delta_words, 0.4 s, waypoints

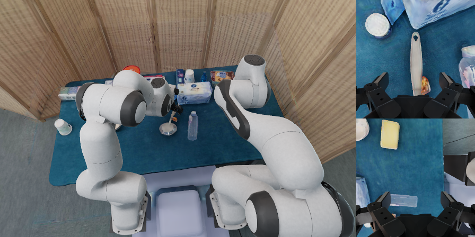R 251 845 521, -1 100 -1, 2 -1 -100, 85. L -32 1097 675, 19 98 12, 93 -14 -33, 85. Camera 1154, 0 87 50, 100 0 0

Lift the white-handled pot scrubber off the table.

L right 3 down 9 away 3 tipaway 0 close 40
